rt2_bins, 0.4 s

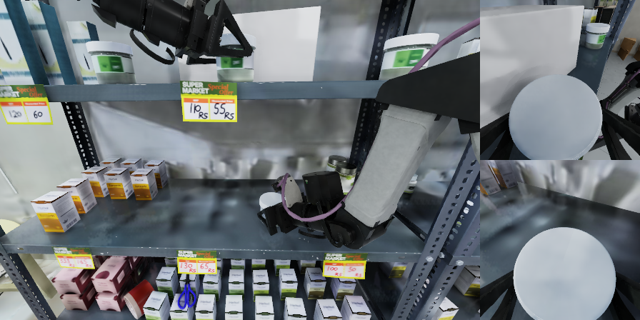R 378 -83 41, 74 53 -42, 58 -82 -1, 90. L 310 23 432, 46 -82 -33, -87 -49 1, 90. Camera -80 -4 377, 93 4 -37, 3 -100 -1

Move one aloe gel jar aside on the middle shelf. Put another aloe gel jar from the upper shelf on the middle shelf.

0 132 131 126 128 129 129 10 126 123 125 128 130 123 12
